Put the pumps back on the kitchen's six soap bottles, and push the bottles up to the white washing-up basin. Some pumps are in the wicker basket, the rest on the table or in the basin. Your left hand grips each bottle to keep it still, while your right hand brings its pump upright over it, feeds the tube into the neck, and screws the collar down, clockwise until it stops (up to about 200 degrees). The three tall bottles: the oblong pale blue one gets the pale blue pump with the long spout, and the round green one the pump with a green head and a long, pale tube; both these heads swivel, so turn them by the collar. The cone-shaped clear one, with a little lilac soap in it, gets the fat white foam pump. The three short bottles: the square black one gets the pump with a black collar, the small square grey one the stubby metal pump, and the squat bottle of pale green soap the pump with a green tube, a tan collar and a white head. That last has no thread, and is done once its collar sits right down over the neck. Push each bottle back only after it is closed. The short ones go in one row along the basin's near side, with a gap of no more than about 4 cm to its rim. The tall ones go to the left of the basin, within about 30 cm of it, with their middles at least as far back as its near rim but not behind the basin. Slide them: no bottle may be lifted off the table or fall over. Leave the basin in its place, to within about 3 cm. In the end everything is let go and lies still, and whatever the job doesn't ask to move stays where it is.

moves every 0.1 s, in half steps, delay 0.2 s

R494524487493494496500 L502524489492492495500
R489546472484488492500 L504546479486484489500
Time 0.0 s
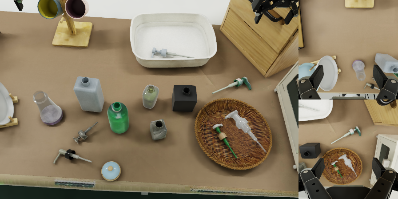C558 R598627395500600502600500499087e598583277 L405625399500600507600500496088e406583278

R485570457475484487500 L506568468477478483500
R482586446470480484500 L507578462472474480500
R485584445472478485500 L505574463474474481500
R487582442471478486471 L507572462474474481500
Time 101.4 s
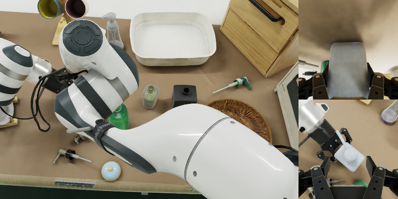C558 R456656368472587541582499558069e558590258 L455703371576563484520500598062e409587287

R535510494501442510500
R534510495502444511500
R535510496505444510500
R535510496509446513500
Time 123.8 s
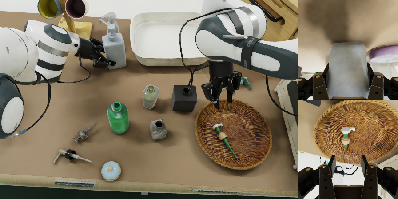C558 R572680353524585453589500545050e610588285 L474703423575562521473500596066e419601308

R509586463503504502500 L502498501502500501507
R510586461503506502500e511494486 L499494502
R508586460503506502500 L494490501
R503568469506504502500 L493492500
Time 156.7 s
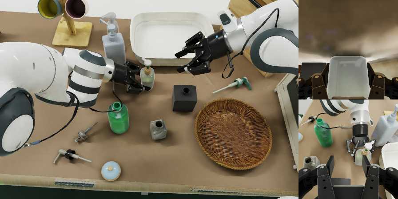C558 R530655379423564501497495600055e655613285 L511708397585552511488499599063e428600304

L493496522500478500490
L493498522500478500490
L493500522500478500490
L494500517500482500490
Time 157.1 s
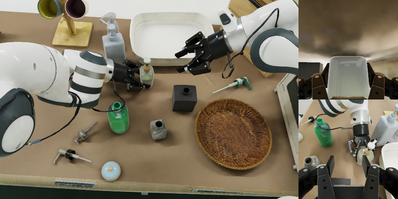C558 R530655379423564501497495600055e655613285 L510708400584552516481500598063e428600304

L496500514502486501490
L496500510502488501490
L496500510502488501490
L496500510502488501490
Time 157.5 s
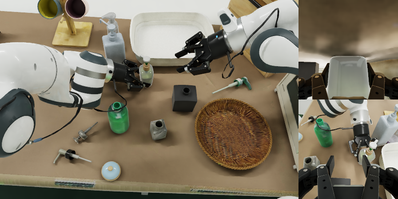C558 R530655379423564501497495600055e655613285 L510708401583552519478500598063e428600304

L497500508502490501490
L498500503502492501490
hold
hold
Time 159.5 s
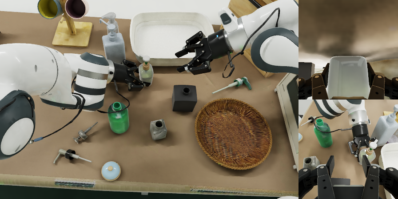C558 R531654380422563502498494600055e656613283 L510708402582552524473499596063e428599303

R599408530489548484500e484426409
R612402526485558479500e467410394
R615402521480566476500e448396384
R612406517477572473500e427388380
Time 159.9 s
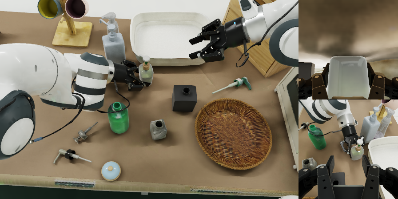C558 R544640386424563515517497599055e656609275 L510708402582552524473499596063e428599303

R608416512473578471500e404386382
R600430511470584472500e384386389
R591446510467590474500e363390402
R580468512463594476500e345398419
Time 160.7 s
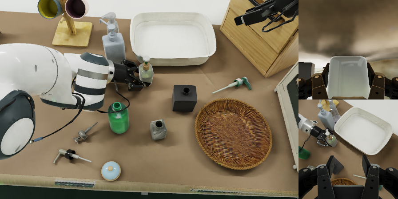C558 R572614387458579544581511557055e634586247 L510708402582552524473499596063e428599303

R554604549451604491500e333460551
R558626551450604492500e349474575
R562644551450604497500e369488595
R564658548451602500500e393500610
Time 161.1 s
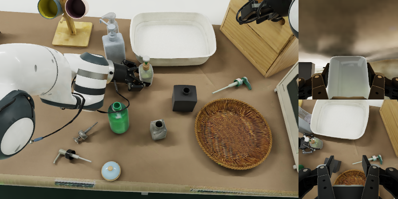C558 R579624391481589541598516511055e614580248 L510708402582552523473499596063e428599303

R565666543451598502500e415510619
R566670537454594506500e439518622
R566668527454590509500e461524622
R562660518458586511500e478528616
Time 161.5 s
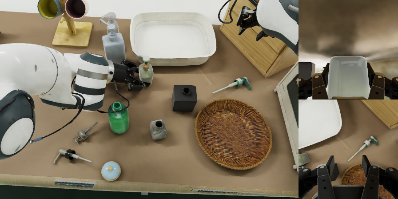C558 R589645397496597526592514463055e601579259 L510708402582552523473499596063e428599303

R557648510460580510500e492532606
R550634503463572510500e506532596
R540618500466562509500e513530584
R531598496470554510500e516528572
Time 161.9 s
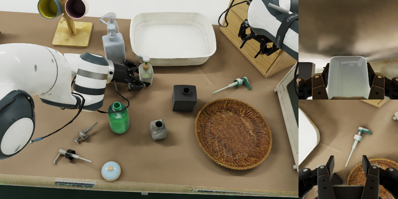C558 R598666399498600510571508430055e598582273 L510708402582552523473499596063e428599303

R522578495476544508500e516524557
R514558492482534505500e512518541
R507538493486522503500e509512527
R501526491489516502500
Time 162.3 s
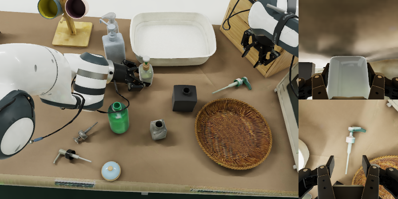C558 R602676399495600501556504417055e599585280 L510708402582552523473499596063e428599303

R499520490489512502500
R499520490490512501500
R500524488490512501500
R502526489492512502500
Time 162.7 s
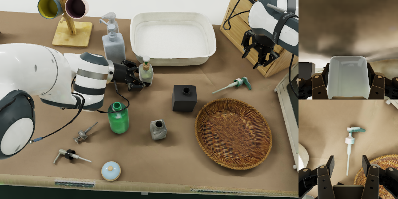C558 R602677399495600500554503416055e600585282 L510708402582552523473499596063e428599303

R503524492492508502500
R503516495494506501500
R501506498
hold
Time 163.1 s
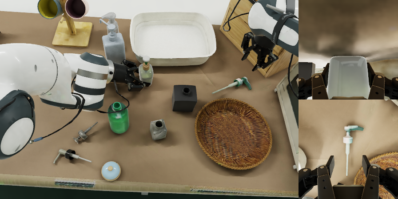C558 R603680398494600496550500413055e600586283 L510708402582552523473499596063e428599303

R497496501
R498496499
hold
hold
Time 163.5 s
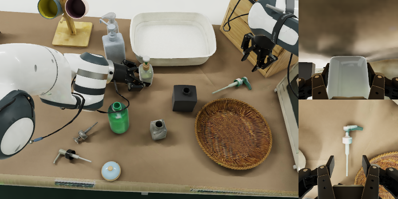C558 R602680398494600496549500413055e600586284 L510708402582552523473499596063e428599303

hold
R504526500 L501500503500500500524
R511554502498500503500 L501500503500500500524
R514582504498500506500 L501500503500500500524
R516604508498500506500 L501500503500500500519
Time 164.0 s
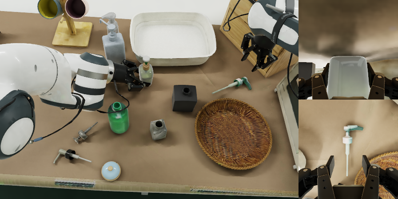C558 R602681398493600495549499413055e601587285 L510708402582552523473499596068e428599303

R517598511501500506500 L501500503500500500505
R512598507 L494496498
R507594504 L488490497
R502584501503494502500 L463474491
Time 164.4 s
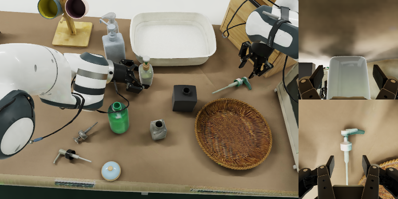C558 R604695399490599493546498411055e602590290 L509708402582552523474499596087e428599303

R498576499504494500500 L441458481
R498550499506494502500 L447458479
R498538499506494502500 L437450465
R497530498507494500500 L432446455496502500500
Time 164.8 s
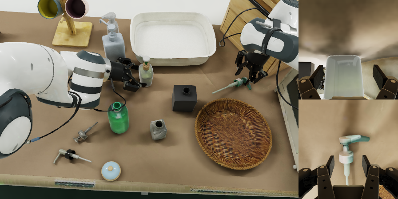C558 R604706399489599492546498411055e602592294 L504706404582553524473498596087e426597302

R498524499507494500500 L440454453
R498522499506494499500 L435462438494510501500
R499518497506494499500 L432470424495518504500
R500516500506494499500 L436478422495520504500
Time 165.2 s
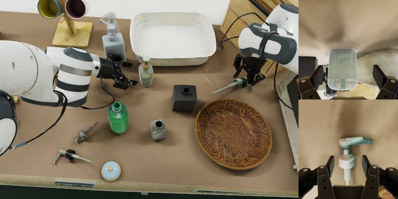C558 R604708398489599492546498411055e602593295 L496700401582553522475499597087e422593297

R500514500506494499500 L433482415495528504500
R500512500506494499500 L435484409493536503500
R503512499506494499500 L445486418493532503500
R503510499506494499500 L448486417494536501500
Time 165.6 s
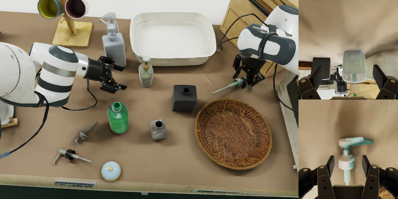C558 R604709398489599492546498411055e602593295 L486699391582556509489500599087e417590293

R501510498504496500500 L451484412496542500500
R499506497 L455482403497550498500
L453480402500554496500
R499496497500500500460 L462478407503550492500
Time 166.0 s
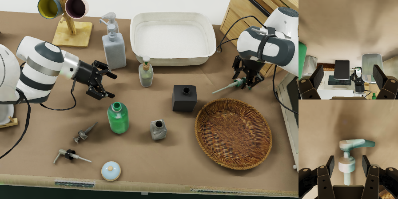C558 R604711399489599494548500412055e602593295 L478699380581558489510504599087e414589292

R499494497500500500460 L472478421504544490500
R499494497500500500460 L481478433504536490500
R499494497500500500464 L488480448505528492500
R499494497500500500469 L492480457504524493500
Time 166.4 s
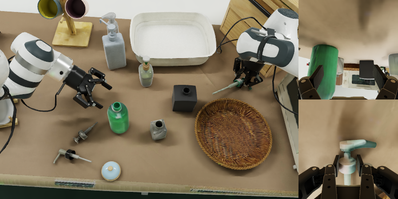C558 R604711399489599494548500412031e602593295 L473698367577556470533505594087e412589292

R501494498500500500469 L492480464504520493500
R501496498500500500469 L494480468504516493500
L494480472504514493500
L495480473504512493500
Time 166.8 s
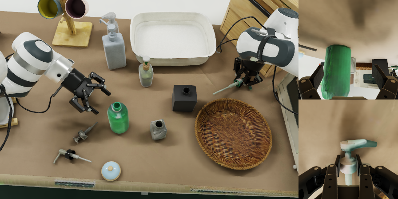C558 R604710399489599495548500412031e602593295 L471698362575555463542504591087e412589292

L495480473504512493500
L495480473504512493500
L495480478504510493500
L496480483504508493500
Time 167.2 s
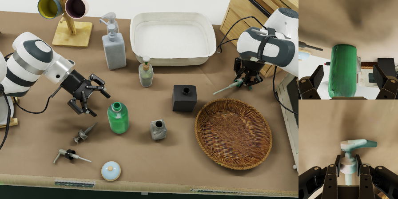C558 R604710398489599494548500412031e602593294 L470698359573554459547504588087e412589292

L499482487504506493500
L499482490503504495500
L501482491503504495500
L501482491503504495500
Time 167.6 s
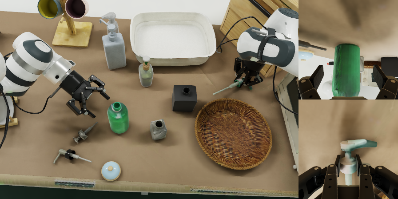C558 R604710398489599494548500412031e602593294 L470697358573554458548503587087e412589292

L500484493505502496500
L499490494
L499494494
L500500493
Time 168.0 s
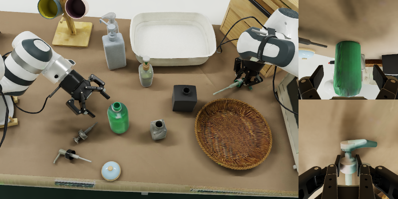C558 R604710398489599494548500412031e602593294 L470695358573553458550501587087e411588291

L500502496
L501504498
hold
hold
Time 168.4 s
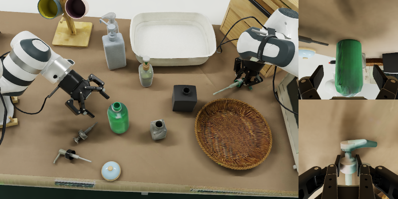C558 R604710398489599494548500412031e602593294 L470695357573553457550500587087e411588290

hold
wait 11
R502476501 L517510492
R502452501 L531520484
R501424503 L550534473
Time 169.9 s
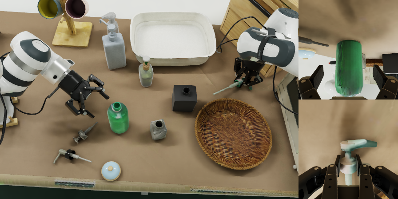C558 R604710398489599494548500412031e602592294 L470695357573553458550500587087e412588290

R498406503502496501490 L566546463
R498424503 L554540468
R483434497502486508490 L550540470
R469442490503476514490 L546538472
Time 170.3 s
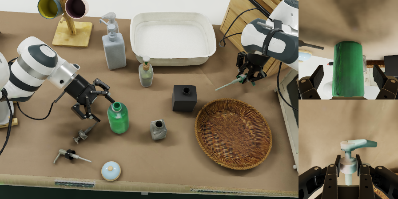C558 R603698398489599494549501413031e602590290 L477700353573554458550500587087e413588290

R450446485505466522490 L543534477
R439444480507458526490 L540532478
R433442479511456528490 L530524483
R433442474513454527490 L521518490
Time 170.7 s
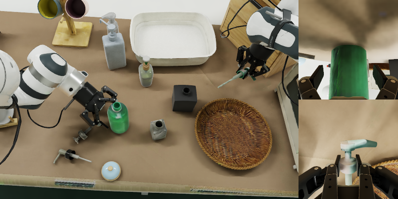C558 R597690395480598494561508421031e601587285 L483704350573554458549500587087e415588290

R434444473515454528490 L513512494
R435446468517454530490 L508510498
R437450465518456528490 L506508499498500499460
R437450465521456527490 L506506499498500499460
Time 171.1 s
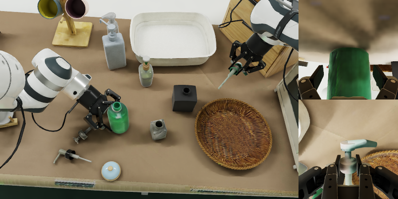C558 R585680392466594494576523440031e601585281 L484705349573554458550500587087e416589290

R438450463521458527490 L506506499498500499460
R438450463522458528490 L504506498498500499460
R440452464523460527490 L504506498498500499460
R439454466526460526490 L504506498498500499460
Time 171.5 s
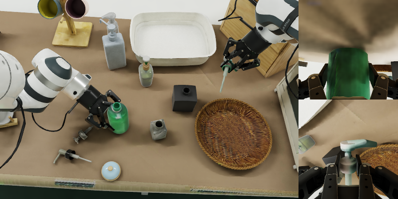C558 R574671388453588494583541462031e600583276 L485705349573554458549500587070e416589290

R437460465528462527490 L504508498
R434466463528462527490 L504508498
R432472462531464526490 L504508498
R430476461531466526490 L504508498
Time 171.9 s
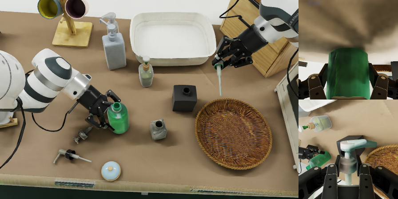C558 R563663383441581494580558486031e599581271 L485705349573553458549500587070e416589291

R429478462533466526490 L504508498
R427478461533468526490 L503508499
R427478461534470524490 L501508498
R427478461536470525490 L501508498
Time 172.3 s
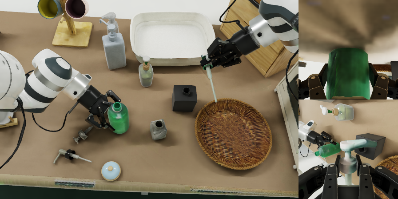C558 R551657378430571494570570512031e598580266 L485705349574553458549501587070e416589291

R426478460537472524490 L501508498
R427478461539474525490 L501508498
R426478463539476525490 L501508498
R428480464542476524490 L501508498
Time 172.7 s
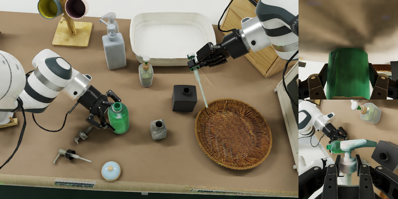C558 R538652373421561494555575536031e597579261 L485705349574553458549501587070e416589291

R427482466542478524490 L501508498
R427482466543480525490 L501508498
R426482467544482523490 L501508498
R428484468544484523490 L501508498
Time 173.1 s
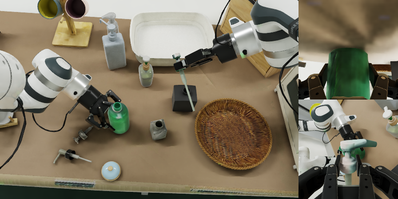C558 R525646367413549494536572559031e595578257 L485705349574553458549501587070e416589291

R428484471545486522490 L501508498
R428484471547490523490 L501508498
R427486473548492521490 L501508498
R427488473548494521490 L501508498
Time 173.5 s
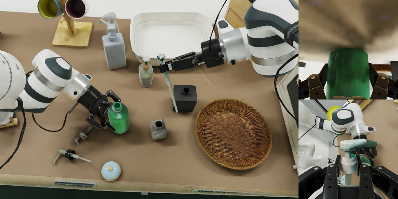C558 R513640362407535493517561577031e594578254 L485705349574553458549501587070e416589291

R427488473548494521490 L501508498
R427488473548496521490 L501508498
R426488475548498521490 L501508498
R428490476547500520490 L501508498
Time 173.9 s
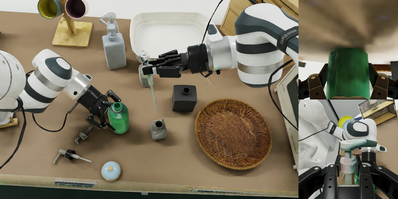C558 R500634356403522494504542591031e593578251 L485705349574553458549501587070e416589291

R449500484533502511490 L501508498
R456508487530504509490 L501508498
R461512490528504508490 L501508498
R463514491526504507490 L501508498
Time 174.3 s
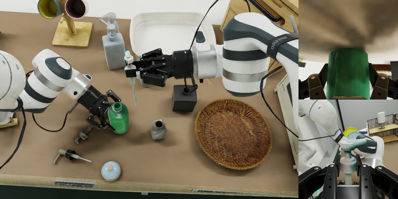C558 R490630352401511495498523597031e593578250 L485705349574553458549501587070e416589291

R467518493521504504490 L501508498
R470522495517506503490 L501508498
R474526500513506501490 L501508498
R478530501512506500490 L501508498
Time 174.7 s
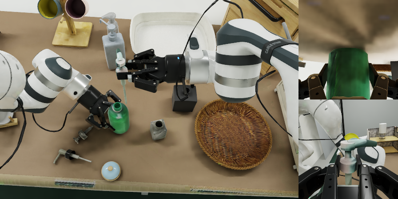C558 R485629350400504496496510599031e592578250 L485705349574553458549501587070e416589291

R477530502510504499490 L501508498
R479530503510504499490 L501508498
R476532504509504501490 L501508498
R480532506506504499490 L501508498
